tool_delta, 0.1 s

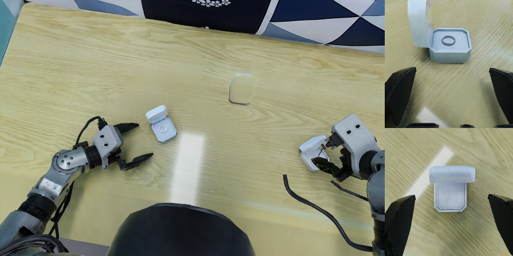R 293 618 140, -25 88 40, 86 1 51, 70. L -120 680 181, 82 39 41, 45 -2 -89, 75. Camera 708, 0 95 30, 100 0 0

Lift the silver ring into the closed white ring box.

R506491495500509499499 L500499508500500500501
